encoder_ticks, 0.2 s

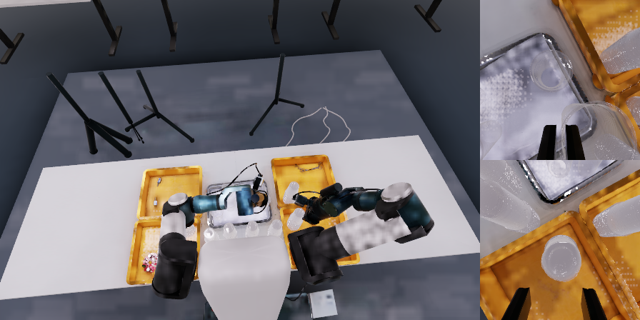R joints -22 -128 45 -139 -102 14 -123, 216 -305 228, 17 29 -94, 86 -50 0, 48. L joints -76 25 -65 -106 33 81 23, 336 -94 178, 38 -29 -88, -45 -89 10, 8. Camera -145 6 1334, 52 -2 -85, -9 -100 -2
1800,596,2558,463,886,2203,652,48,1182,2334,1306,843,2418,2973,2310,8

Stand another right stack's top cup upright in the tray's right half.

1832,614,2510,464,956,2215,732,48,1189,2332,1298,855,2409,2959,2311,5
